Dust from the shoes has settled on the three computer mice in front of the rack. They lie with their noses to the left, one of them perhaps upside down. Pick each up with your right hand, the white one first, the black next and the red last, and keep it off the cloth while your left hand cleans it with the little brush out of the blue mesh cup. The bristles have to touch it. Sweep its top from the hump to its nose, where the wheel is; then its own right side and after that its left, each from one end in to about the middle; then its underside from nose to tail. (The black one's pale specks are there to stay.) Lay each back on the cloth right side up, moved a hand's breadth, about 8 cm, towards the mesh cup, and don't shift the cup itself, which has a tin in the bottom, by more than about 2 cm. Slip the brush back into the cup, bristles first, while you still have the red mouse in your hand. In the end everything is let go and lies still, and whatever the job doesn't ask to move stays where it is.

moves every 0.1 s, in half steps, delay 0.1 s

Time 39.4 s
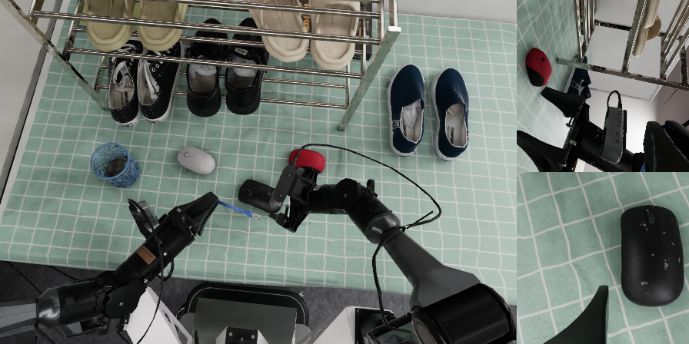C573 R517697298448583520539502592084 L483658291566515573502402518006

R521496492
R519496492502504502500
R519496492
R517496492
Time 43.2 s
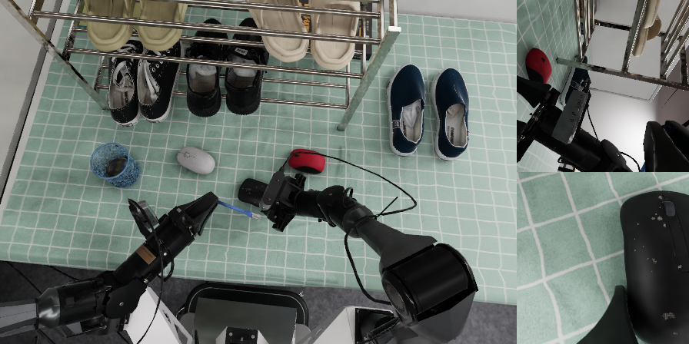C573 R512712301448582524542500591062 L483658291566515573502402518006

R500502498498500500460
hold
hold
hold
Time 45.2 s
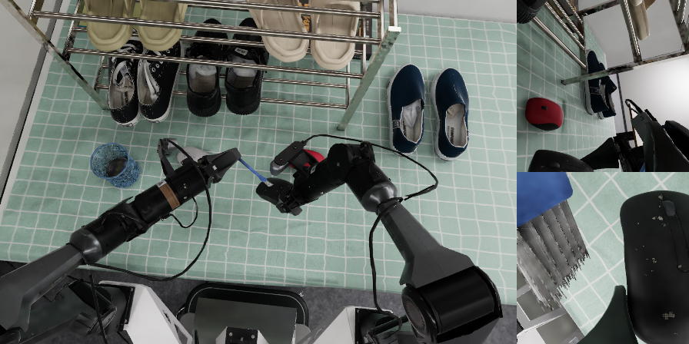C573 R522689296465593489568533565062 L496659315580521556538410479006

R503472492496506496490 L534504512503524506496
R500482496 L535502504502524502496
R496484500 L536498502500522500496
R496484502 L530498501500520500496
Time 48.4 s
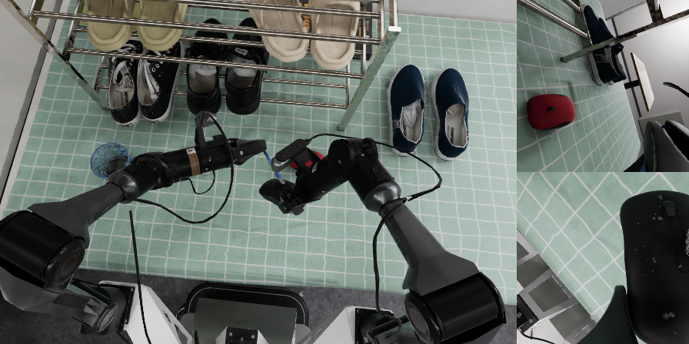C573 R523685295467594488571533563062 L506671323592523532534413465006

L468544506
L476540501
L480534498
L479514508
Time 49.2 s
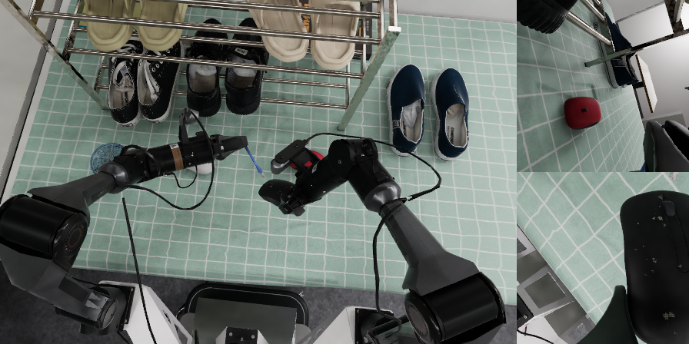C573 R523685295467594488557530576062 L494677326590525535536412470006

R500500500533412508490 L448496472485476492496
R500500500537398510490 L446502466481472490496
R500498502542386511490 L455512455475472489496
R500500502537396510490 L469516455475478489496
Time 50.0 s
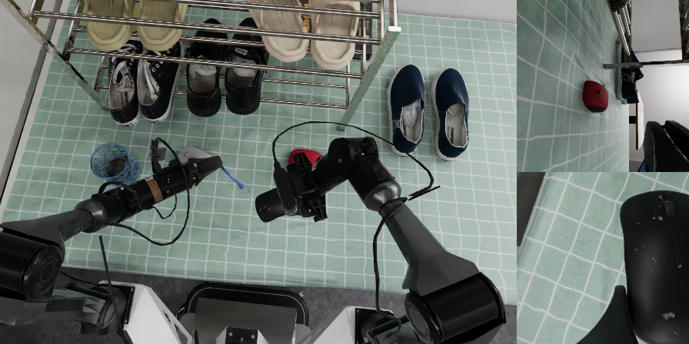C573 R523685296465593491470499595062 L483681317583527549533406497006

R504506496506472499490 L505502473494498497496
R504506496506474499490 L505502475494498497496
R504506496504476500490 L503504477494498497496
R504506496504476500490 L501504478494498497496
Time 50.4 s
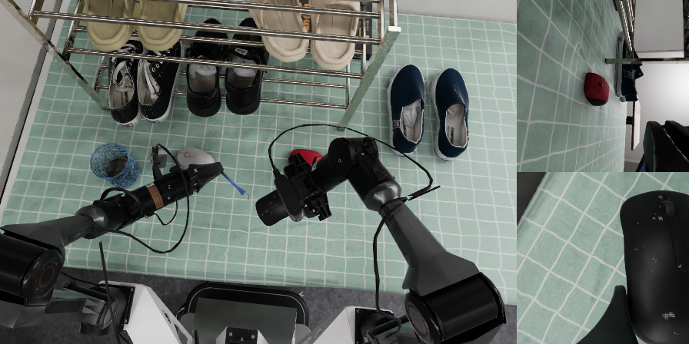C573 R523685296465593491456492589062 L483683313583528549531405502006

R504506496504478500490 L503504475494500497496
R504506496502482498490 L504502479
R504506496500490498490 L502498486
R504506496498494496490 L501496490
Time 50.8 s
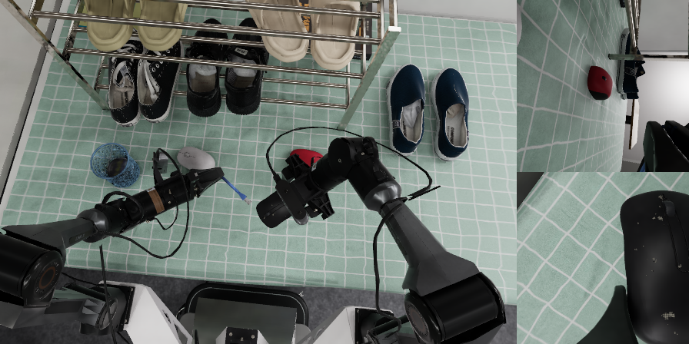C573 R523685296465593491447488584062 L484684311583529548530405505006

R504506496 L501496490
R504506496 L501496490
R504506496 L501496490
R504506496 L501496494
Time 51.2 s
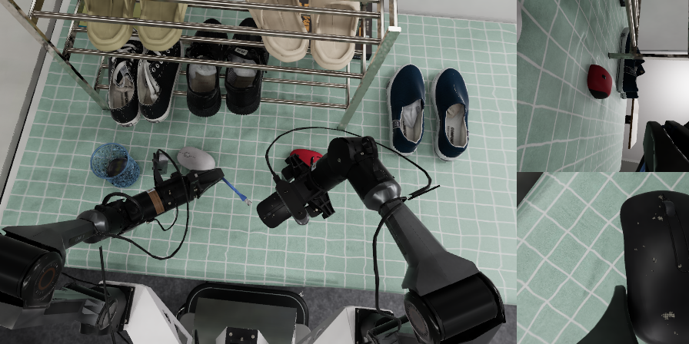C573 R523685296466593490445489583062 L484684310583529548530405505006

R502504498 L500498496
hold
hold
hold
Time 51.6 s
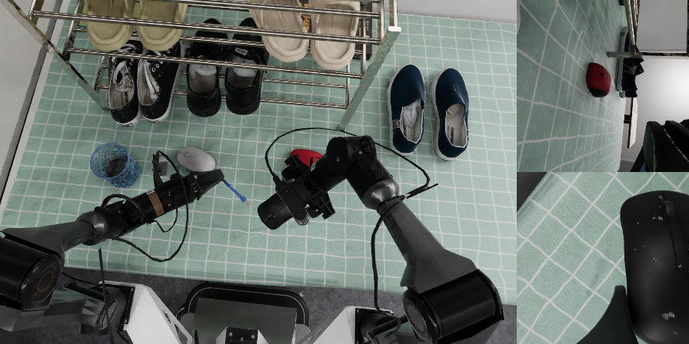C573 R523685296467594489445490583062 L484683310583528548529405505006

hold
L514500498
L527500493
L529500493
L524502495
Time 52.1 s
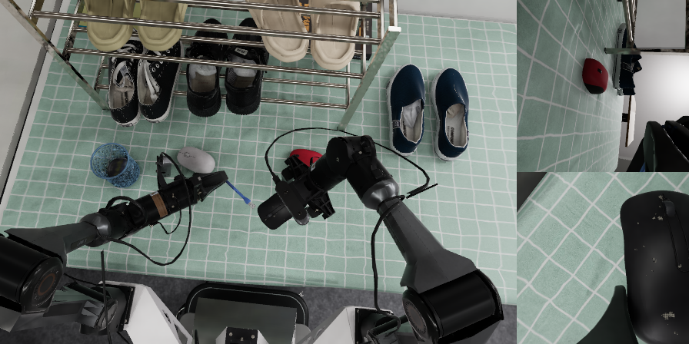C573 R523685296467594489445490583062 L487683309584527548528404505006

L519500506
L520496514
R496498498 L524488519
R494496499 L529480523
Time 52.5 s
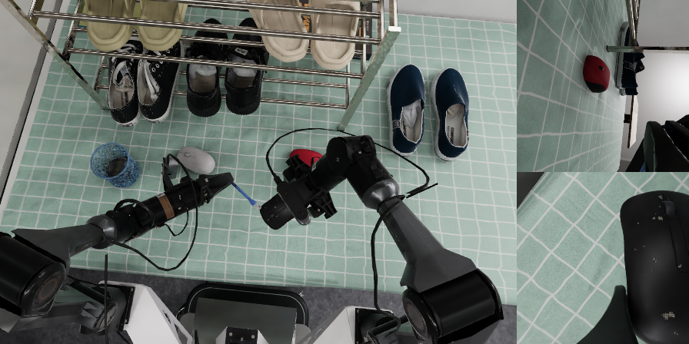C573 R525686296469594489444491582062 L489683308583529548530405506006

R490496497 L533474526
R488496497 L535472524
R496498502 L534478518
R503500506 L534482516
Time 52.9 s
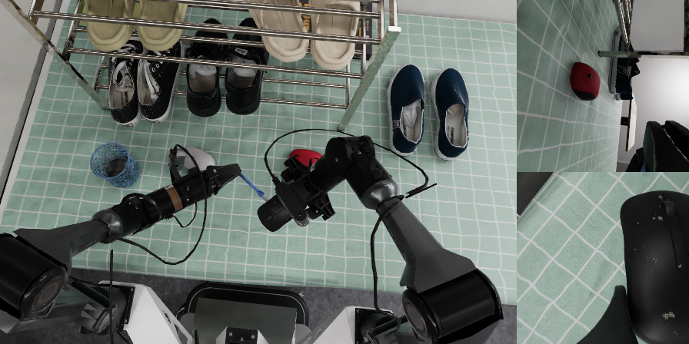C573 R523686295467594487444492582062 L494680313583528549529405505006

R505500507 L530486513
R505500506 L525490511
R505500506 L504494522
R505500506 L488496534
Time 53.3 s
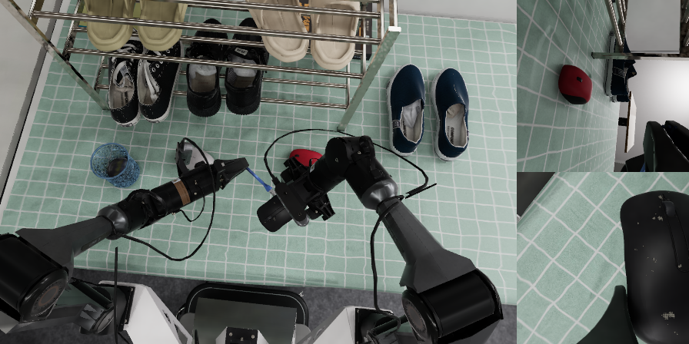C573 R523686295467593487444491582062 L497677315583527549529404505006

R504500502487538495490 L478498537500490500496
R504500500473576491490 L476500535500478500496
R504500498460604488490 L477502529502472500496
R504500498458614487490 L476506523500468502496
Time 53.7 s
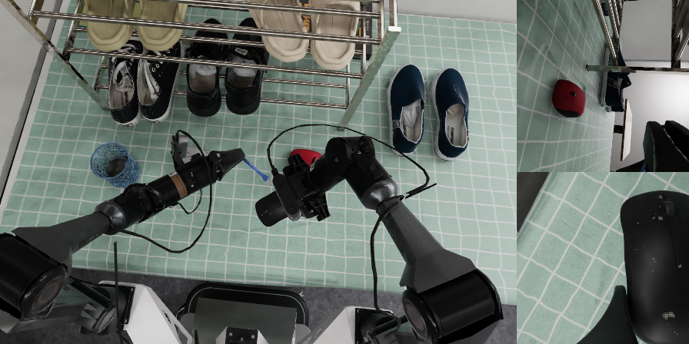C573 R523686296467594489473502596062 L494675320579526556527404506006

R504500496456616487490 L476510517500468504496
R504500496456616489490 L477510513498468504496
R504502496456616489490 L477516509498470504496
R504500496456616489490 L477520507497470506496
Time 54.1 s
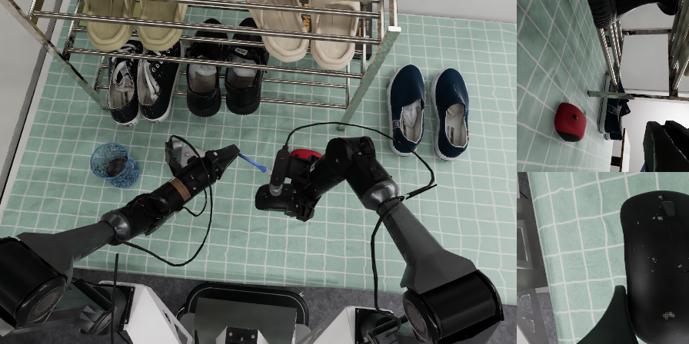C573 R522685295467594489531522592062 L491676322569526568526404510006

R504500496456616487490 L476526505495472507496
R504500496456616487490 L478530503495472507496
R504500496458610489490 L483536496493474509496
R504500496463598490490 L491540493495478509496
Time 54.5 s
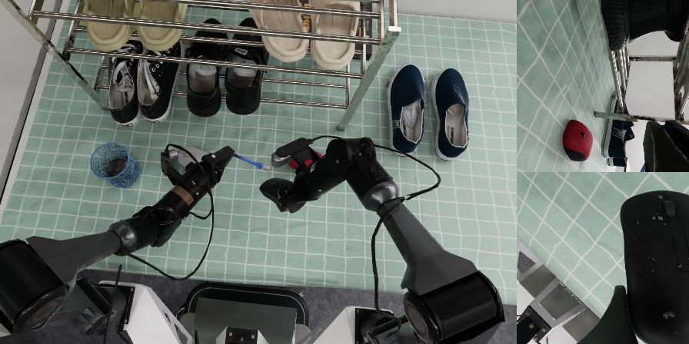C573 R522685295467594488582535546062 L488679322557528577526405516006

R503500494471578491490 L493540493495482509496
R503500494479556494490 L497534492497488508496
R504500496485538496490 L501528492497492508495
R504500496489530495490 L505526491497496508496
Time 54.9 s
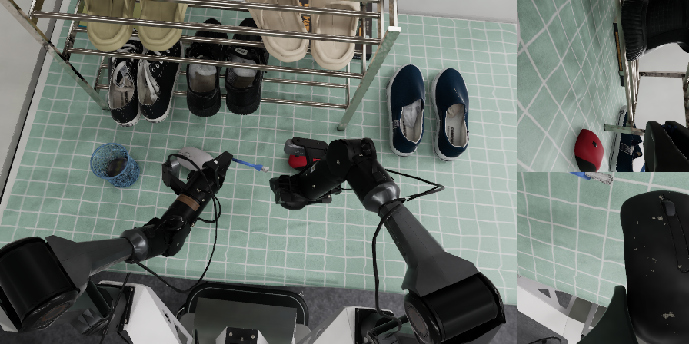C573 R521685295467594488594534501062 L487683321548532582526406521006

R502500496489526495490 L507526491497498506496
R502502496490524497490 L507524491499498506496
R504502496492522497490 L507522493499498506496
R504500496496512496490 L506518495
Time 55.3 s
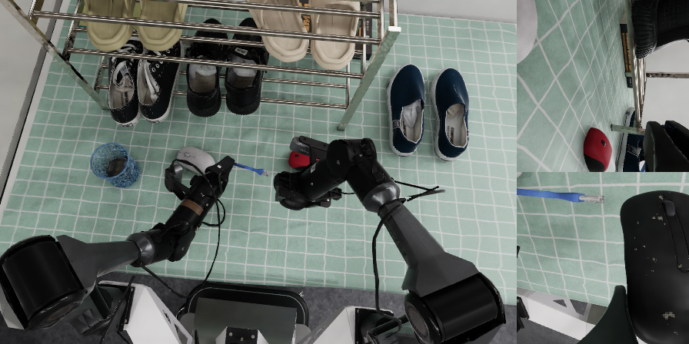C573 R521685295467593488593531482062 L488686319546533582528407522006

R504500496498506498490 L504514500
R504502496 L504510502
R504502496 L504508502
R504500496 L504508502
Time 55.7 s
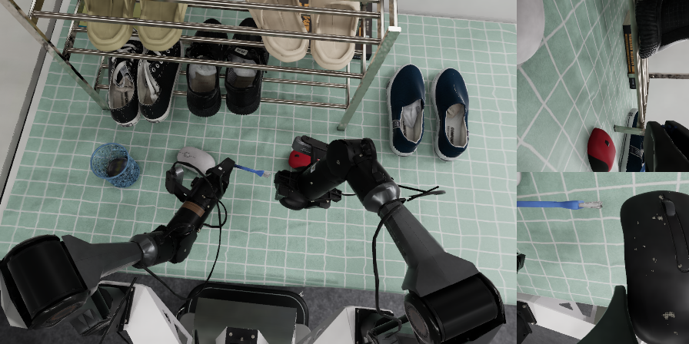C573 R521685295467593488593531479062 L488686319545534583529407523006

R504500496 L504508502
R504502496 L504506502
R502502498 L504504502
hold
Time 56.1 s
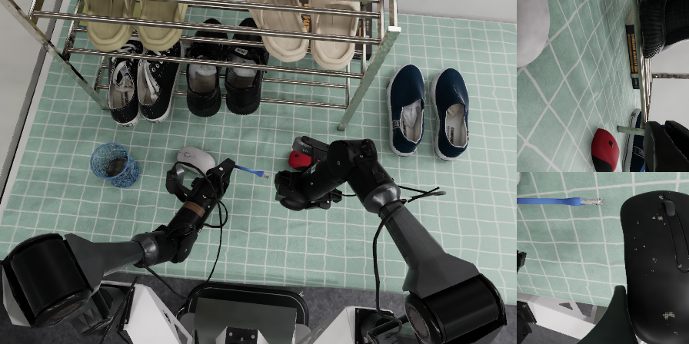C573 R521685295467593488593530479062 L488688319544535582530407523006

hold
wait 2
L516500496
L529504493
L529502491
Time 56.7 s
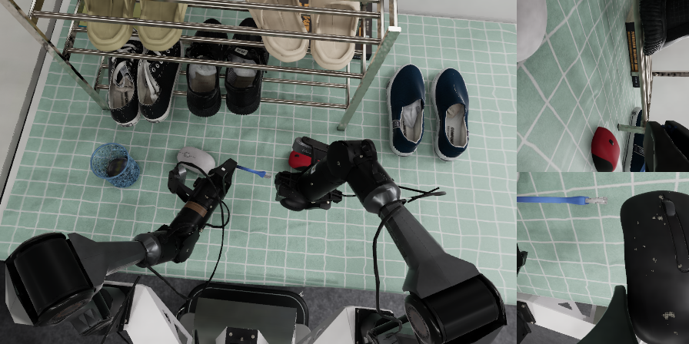C573 R522685294467594488593530479062 L491688318545535582530407522006

L521500490
L511494487
L508486483
L508478479
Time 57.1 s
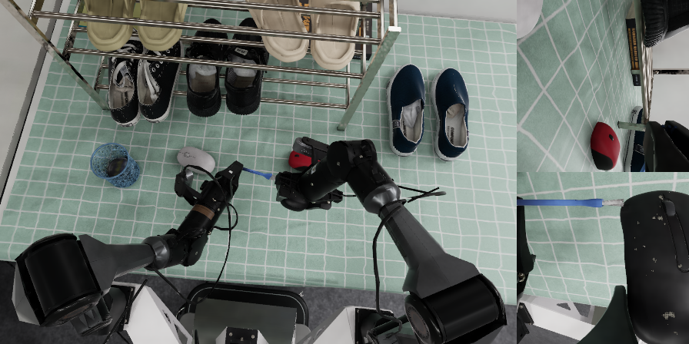C573 R522685294468594488593530479062 L493688317543535583530408523006

L509468475
L513464472
L515464470
L517464470
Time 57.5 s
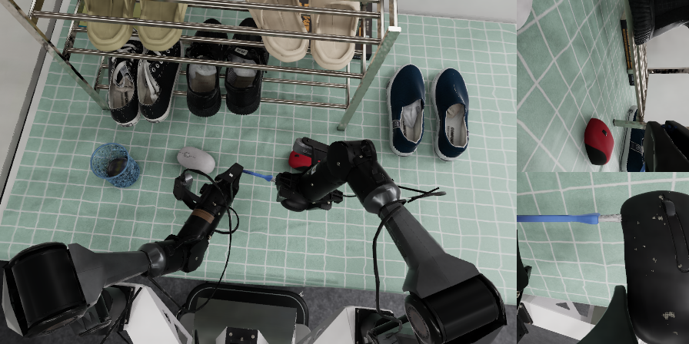C573 R522685294468594487593529480062 L493683314543534584531407522006

R498498502 L516466468
R498498500 L513472472
L511476477
L492478485
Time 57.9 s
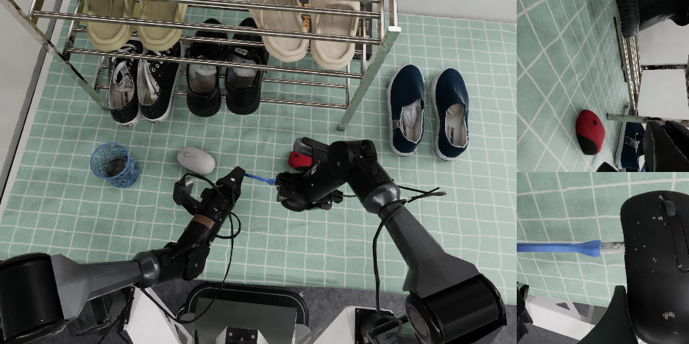C573 R522685294468594488593529480062 L494679311542534584531407522006

L475478493
R486490500503498512490 L454488499489498489496
R473484497504496522490 L436502503480488482496
R465478496509498527490 L426510502473482475496
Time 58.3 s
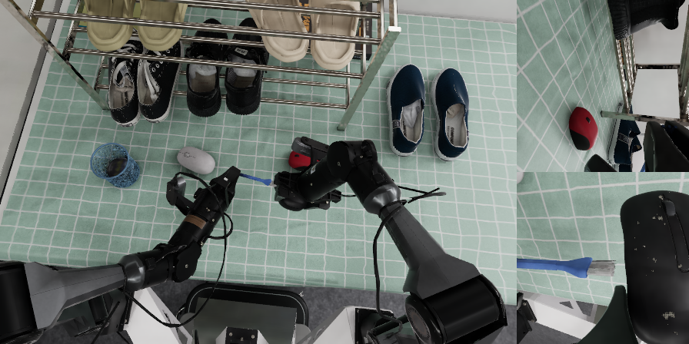C573 R519683295462592489592536482062 L489676310543535583526407526006

R465478496511498529490 L424514501473480471496
R468476500513500529490 L424520501472478469496
R468474502514502531490 L425522499472478469496
R472472505516504530490 L437522497474478467496
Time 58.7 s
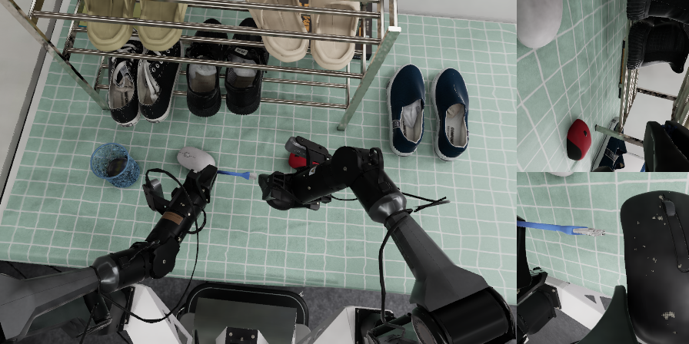C573 R512679294446584496584553487062 L476678312538540583506409541006

R475470507518506530490 L447524496474480467496
R479468510519508528490 L464522498474480467496
R482464514519510528490 L476520501474482467496
R488464517521512528490 L494516503478484464496
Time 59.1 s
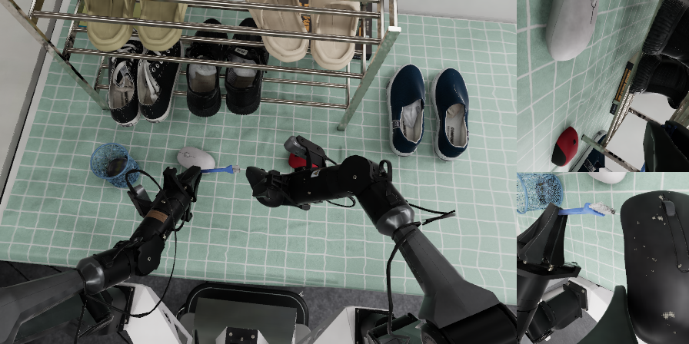C573 R507673295434575505574566491062 L470681312536544583487415551006

R492464519521514526490 L509510505480486462496
R498478514514512517490 L510508503485490474496
R504482514512512513490 L517506504485494476496
R505486511509510511490 L521504504487496477496
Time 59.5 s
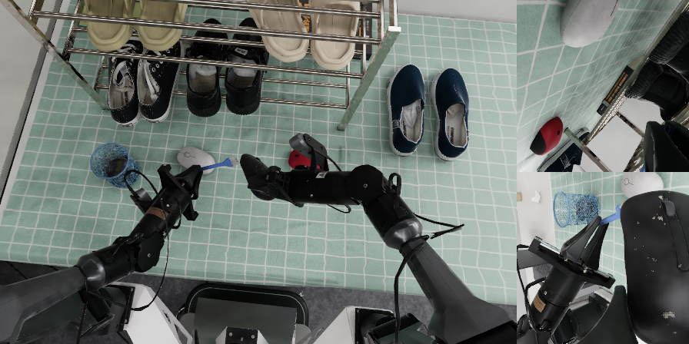C573 R504667298425564517564577495062 L470681313537544582468424556006

R507486511509510511490 L523502503487496477496
R507488509507508509490 L518504502490496481496
R509492509507508507490 L516504502492496485496
R509494509507508505490 L516502502492496487496
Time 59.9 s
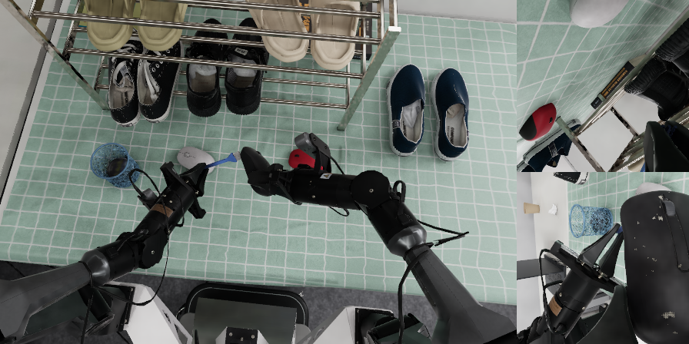C573 R504664299422557525558581497062 L474681314540544580457432559006

R511496509504508504490 L517498504494498487496
R511496507504508504490 L518496502494498485496
R509500505502506504490 L512500501495498489496
R508502503 L506500499497500494496
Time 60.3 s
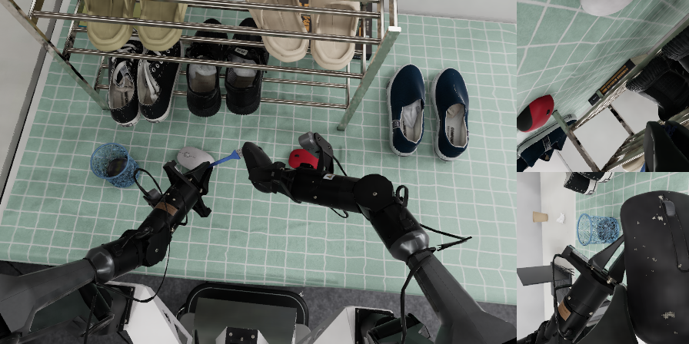C573 R504662301421554530556583498062 L476681315541543580451437560006

R508504501 L504500500
R508506499
R508508499
R508508499
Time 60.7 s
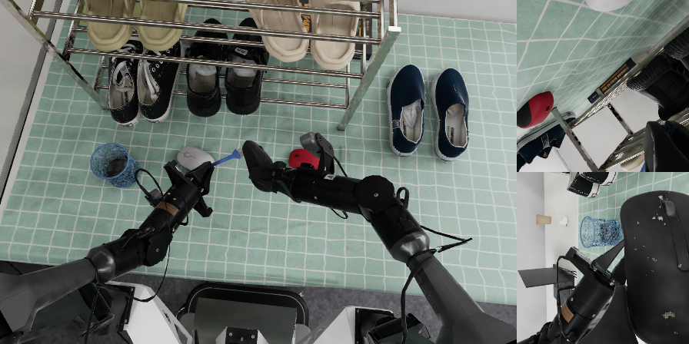C573 R504662301421553530555583498062 L476681315542543580451437560006

R506504499
hold
hold
hold
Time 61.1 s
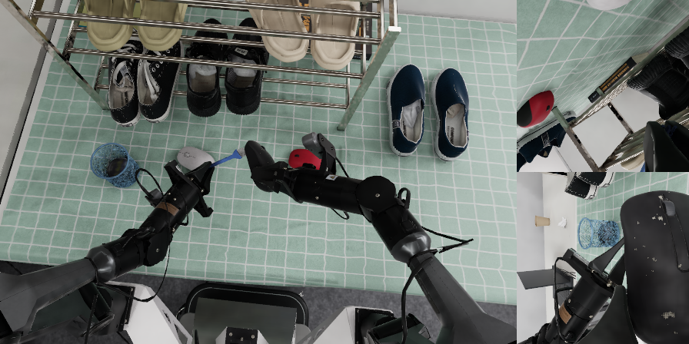C573 R505663301421554531556583498062 L477681315542543580451437560006

hold
L508494499
L516486500
L522482501
L524484499
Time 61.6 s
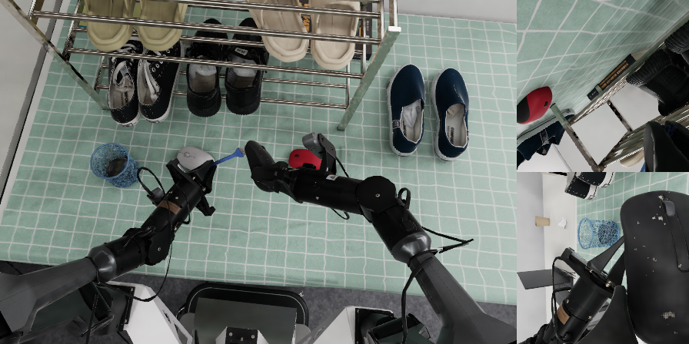C573 R505663301421554531556583498062 L479679315543542580451437560006

L518492484
L515496470
R496504496 L515492456
R496504496 L512486450
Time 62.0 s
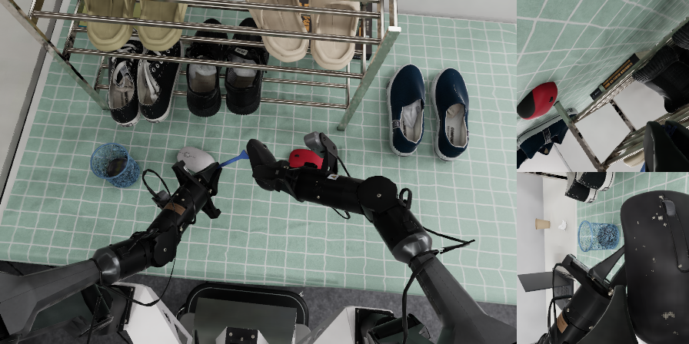C573 R506663302422553532556583497062 L482679312542545579451438561006

R498502496 L510482447
R498502496 L508482447
R496502496 L508482445
R496502496 L510482445
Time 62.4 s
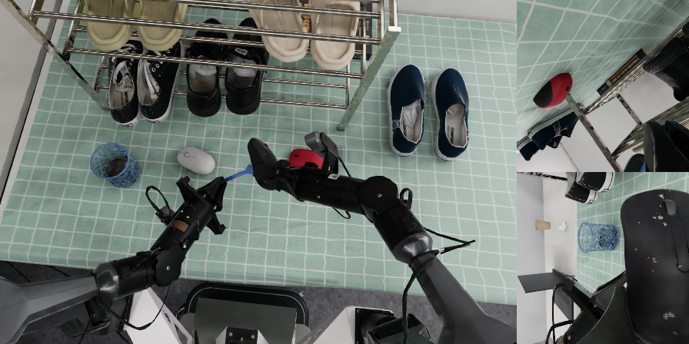C573 R506662302422553533556583497062 L484678303542544579451438561006

R498502496 L510480445
R498504496 L512480446
R498504498 L511478456
L510478467
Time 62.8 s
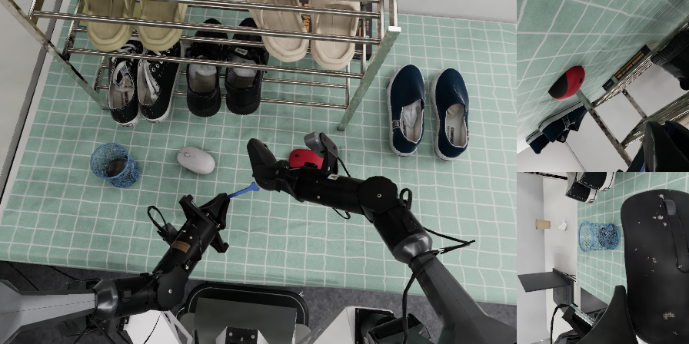C573 R506662302422553532556583497062 L486677294541544580452437560006

L499488470
L491496471
L485500472
L482502480
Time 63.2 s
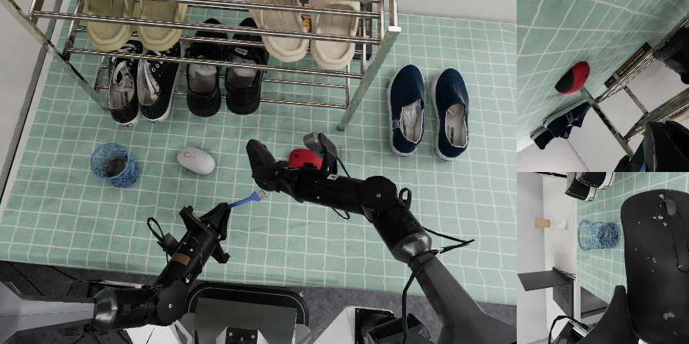C573 R506663301422554531556583497062 L486676290542543580452436560006

L476506487
R502496502 L477508491
R502498502 L477510491
L477510491
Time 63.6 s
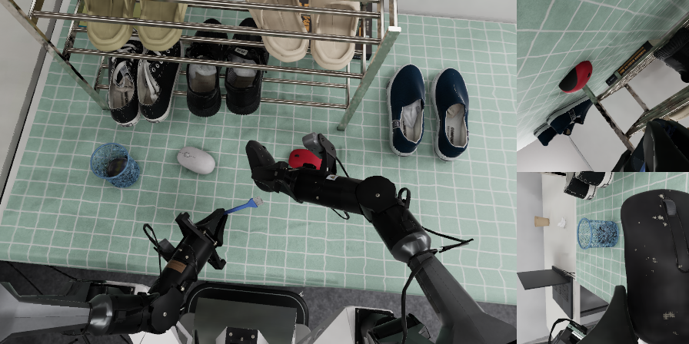C573 R506663301422554531556583497062 L484677287543543580452436560006

L475510491
R502496502 L477508493
L481506494
L486504498
